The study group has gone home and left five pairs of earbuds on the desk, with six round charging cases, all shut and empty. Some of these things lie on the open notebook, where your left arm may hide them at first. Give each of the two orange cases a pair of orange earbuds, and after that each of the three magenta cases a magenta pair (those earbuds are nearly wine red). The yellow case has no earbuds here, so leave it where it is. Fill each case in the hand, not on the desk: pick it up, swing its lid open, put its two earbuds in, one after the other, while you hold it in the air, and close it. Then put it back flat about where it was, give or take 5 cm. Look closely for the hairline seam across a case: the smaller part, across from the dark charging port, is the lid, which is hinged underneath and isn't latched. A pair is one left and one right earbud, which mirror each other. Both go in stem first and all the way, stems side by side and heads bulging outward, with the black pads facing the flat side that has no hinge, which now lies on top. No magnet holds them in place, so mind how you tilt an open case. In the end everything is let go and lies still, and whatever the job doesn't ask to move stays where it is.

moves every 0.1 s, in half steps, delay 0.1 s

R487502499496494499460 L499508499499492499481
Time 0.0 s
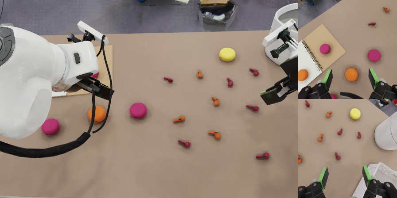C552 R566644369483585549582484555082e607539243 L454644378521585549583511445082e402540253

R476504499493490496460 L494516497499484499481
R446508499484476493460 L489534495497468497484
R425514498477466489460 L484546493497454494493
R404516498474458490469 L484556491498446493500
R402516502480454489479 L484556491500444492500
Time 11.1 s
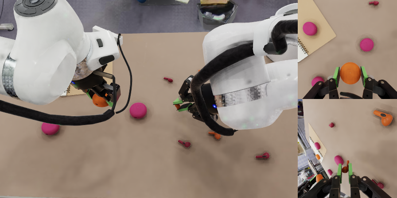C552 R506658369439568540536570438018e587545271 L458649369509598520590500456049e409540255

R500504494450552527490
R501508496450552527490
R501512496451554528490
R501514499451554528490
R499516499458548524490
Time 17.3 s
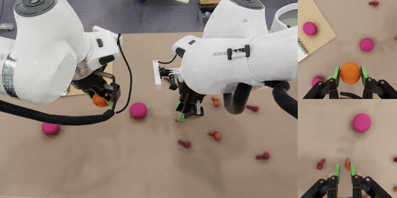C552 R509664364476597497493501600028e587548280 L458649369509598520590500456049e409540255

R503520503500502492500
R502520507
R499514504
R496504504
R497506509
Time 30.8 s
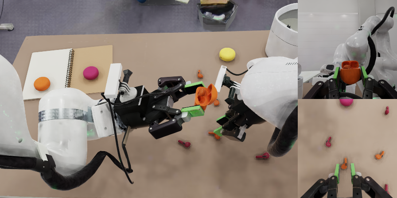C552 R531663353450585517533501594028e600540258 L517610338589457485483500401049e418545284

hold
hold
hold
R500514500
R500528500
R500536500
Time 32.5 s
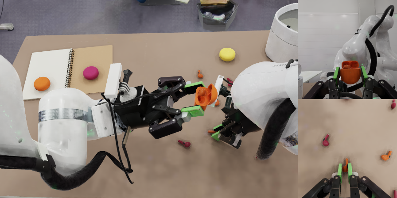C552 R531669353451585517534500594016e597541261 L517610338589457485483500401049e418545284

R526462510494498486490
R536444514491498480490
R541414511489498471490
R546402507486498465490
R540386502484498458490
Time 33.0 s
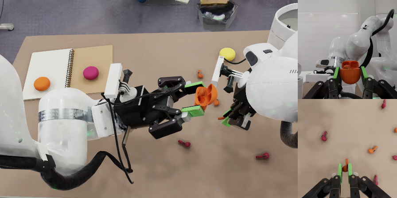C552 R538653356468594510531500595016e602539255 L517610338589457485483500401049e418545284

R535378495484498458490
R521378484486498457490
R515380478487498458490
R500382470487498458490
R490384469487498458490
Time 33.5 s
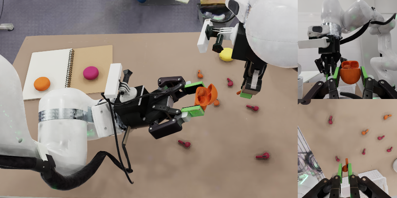C552 R543621351503600498529501596016e601539252 L517610338589457485483500401049e418545284

R470392461486498457490
R458396458487498458490
R436416454487498458490
R422434454490500458490
R421464464492500465490
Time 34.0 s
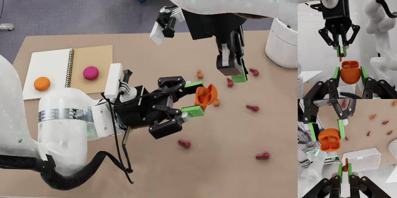C552 R529599338539591488526502597016e588544265 L517610338589457485483500401049e418545284

R430480475495500470490
R460490490497500480490
R473494494497500486490
R494494500
R504492501
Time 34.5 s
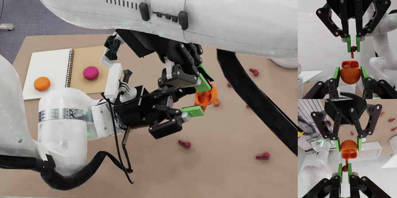C552 R517597334553583484525502597016e572553277 L517610338589457485483500401049e418545284

R504494501
R504496501
R504496501
R504496501
R504496501
R504496501
R506496503
R504498501
hold
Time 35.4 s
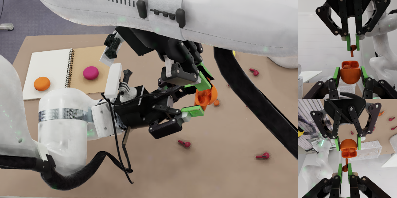C552 R517597335553583485525502597016e571554277 L517610338589457485483500401049e418545284

hold
R503514500504506498490
R500528500507512498490
R500534500504508501490
R499528499
R500518500
R500516500
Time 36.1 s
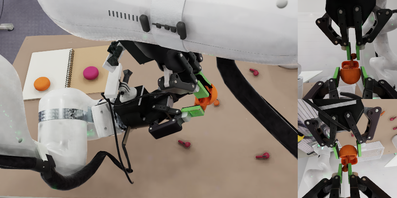C552 R517604335553583484530499595016e572553277 L517610338589457485483500401049e418545285

R497512503
R492506506
R493506504
R496508502
R501508499
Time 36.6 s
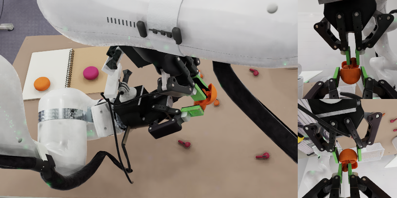C552 R516605335553583484530499595016e572553277 L517610338589457485483500401049e418545285

R507506498
R504508498
R500508500
R497506500
R497506500
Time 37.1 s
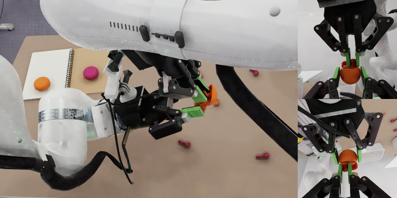C552 R516606335553584485530499595016e572553277 L517610338589458485483500401049e418545284

R497504500
R499504501
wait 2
R501500501500500500514
R501500501500500500506
R501500501500500500506
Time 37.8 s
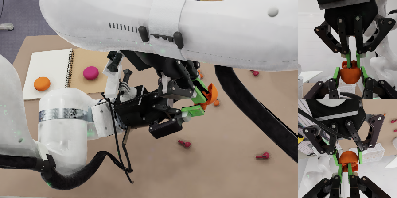C552 R516607335553584484530499595023e573553277 L517610338589457485483500401049e418545285

R501498501
R503486503503500506500
R504474501506500514500
R524470503508496532482 L500502500502500513490
R543478504507492545482 L500504500505500524490
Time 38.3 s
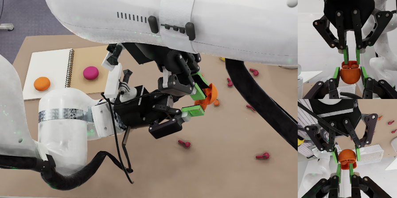C552 R516602336544589488529499596018e580549270 L517610338590459484483499402049e415544282

R557504501510494556486 L497496500507500534490
R556522490512494560495 L496498499506500538490
R541544486513492562500 L499504501506500541490
R532548489513492562500 L500500500507500539490
R506554497513492562500 L500500500506500538490
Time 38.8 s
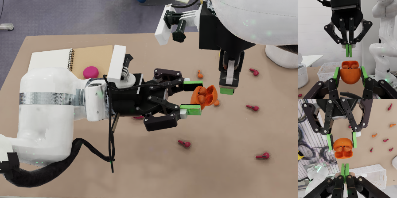C552 R528607336492600499522503597004e605539243 L517610338598492483483500402049e402540271

R493552499516492565496 L500502500506500538490
R481536496515494555514 L499502501504500531490
R481522496511496543500 L500500503505500524490
R486504498505496521500 L499502501503500511490
R496500499502498507491
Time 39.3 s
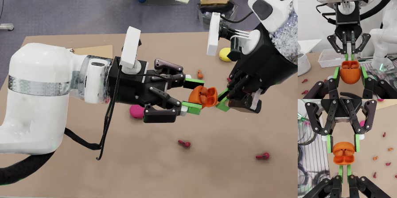C552 R525616336452588508517500599018e618541230 L517610338597516483483500402049e395540264

R500496497500498500486
R500496497500500500490
hold
hold
hold
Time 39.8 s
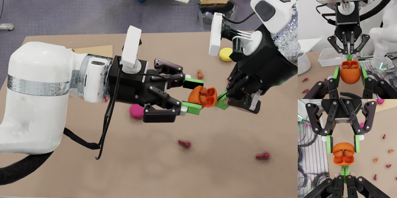C552 R525615336452588508517501599003e619541230 L516610338597515483483500401049e395540263

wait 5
R497494500
R496488502501500501496
R497482500501500501514
R500484500
R499482499
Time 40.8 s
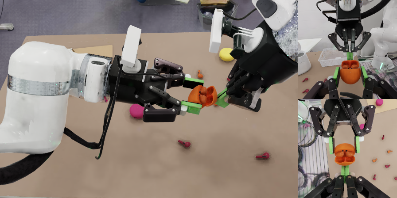C552 R525612336452587508517500599012e619541230 L517611338597516483483500401049e395540263

R497482503500500500491
R494482503500500500486
R493484502500500500490
R489488503
R486490503
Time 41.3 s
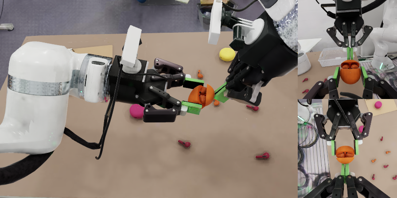C552 R524608336452587509517499599003e619541229 L517611338597516483483500401049e395540263

R486496506
R487498505
R492500503
R494500503
R504496501
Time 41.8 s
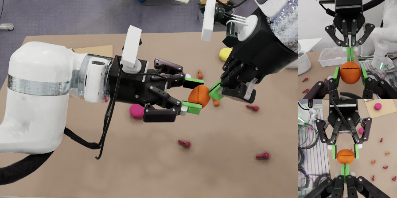C552 R522608336452587509517500599003e619541230 L517611338597516483483500401049e395540263

R514488500
R514488500
R507494501
hold
R497502503
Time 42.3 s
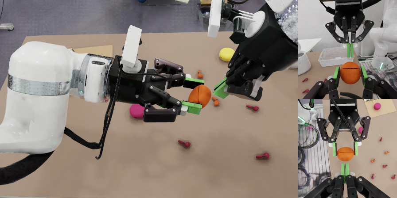C552 R524606336452587508517500599003e619541229 L517611338597516483483500401049e395540263

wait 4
R494508503
R490514505
R487514505
R489506503
R493500502
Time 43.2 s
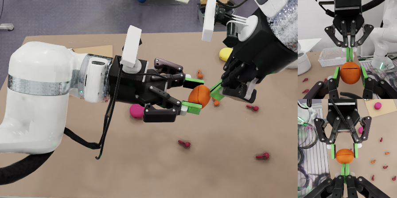C552 R522608337452587509517500599003e618541231 L517611338597516483483500401049e395540263

R493500502
R496500502
R497498500
R507492498
R514486497
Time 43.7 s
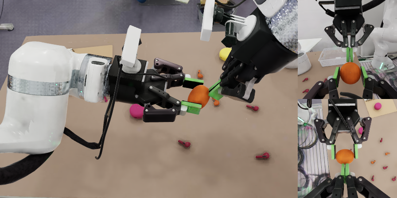C552 R522607337452587509517500599003e618541230 L517610338597515483483500402049e395540263

R514488497
R507496498
hold
hold
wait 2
R513502501499506499524 L486506509500496506490
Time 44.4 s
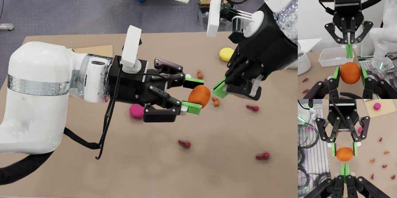C552 R523606336452587509517500599003e619541229 L517610338597515483483500401049e394540262

R526502502497512494524 L471512517500494508490
R546514524497526489521 L435524532502486518490
R552526544495538485512 L408536545502482527490
R541546571494546480500 L390546553501478534490
R518556583492546482500 L391548552501478534490
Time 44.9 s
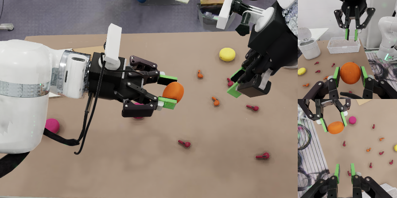C552 R534612345464592516543501590028e614541232 L499618348594533497497499400049e390540258

R502558592492548485500 L391556555500476535490
R499556592493548488500 L393558553497476535490
R496554589494548492500 L397564552495478534490
R490554589496550496500 L400570551494478533490
R489558591500550497500 L407582550493478534490
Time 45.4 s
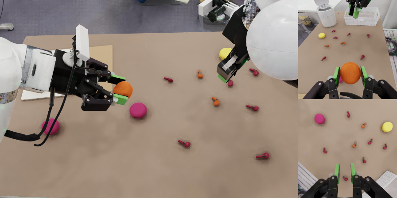C552 R533629370482596522581501559028e600540253 L468637364576563516522499402049e391540255

R486558588503550500500 L410590550491476536490
R482560587507550501500 L425600542490476534490
R484562587510548504500 L433606536490478531490
R482562584514548502500 L458598524490482526490
R483562583517548502500 L475584518491484522490
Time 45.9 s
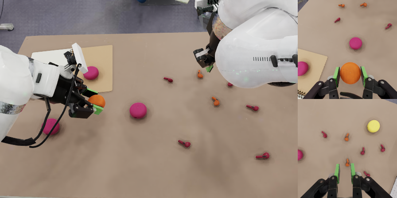C552 R529645392492593535598501518028e591546274 L451662373552583522541499409049e399540265

R484564576520546499500 L493554507495490514490
R483566571521546501500 L497536503497494509490
R488558557520540499500 L501518501
R490550546518532498500 L500516503
R497530524511520497500 L502512504
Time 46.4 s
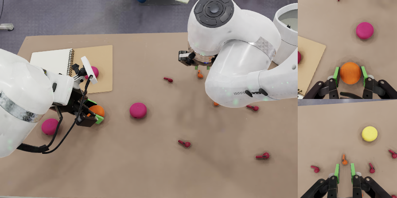C552 R526660405506587549599501485028e584554287 L450670373547586522544499410049e404540272

R500522511508512497500 L503508503
R502506504504508498500 L501504501
hold
hold
hold
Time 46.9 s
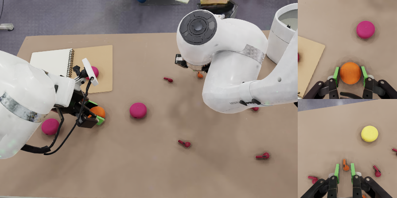C552 R525663406510585551598500480028e580557290 L450671374547586522544499410049e405541274

hold
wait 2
R500514497 L500500500500500500514
R498530496 L500500500500500500514
R498538496 L500498500500500500514
R500532500 L500496500500500500508
